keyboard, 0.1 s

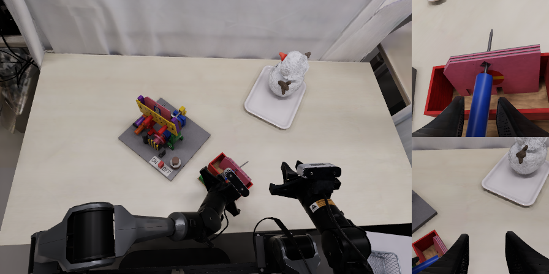R 282 591 196, -9 56 82, 100 1 10, 31. L 144 765 205, 37 66 66, 64 33 -69, 28. Camera 859, 10 91 41, 99 -11 0

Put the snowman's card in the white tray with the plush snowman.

R> a10 r6 w7 k1 q2 L> a8 r9 w2 q1
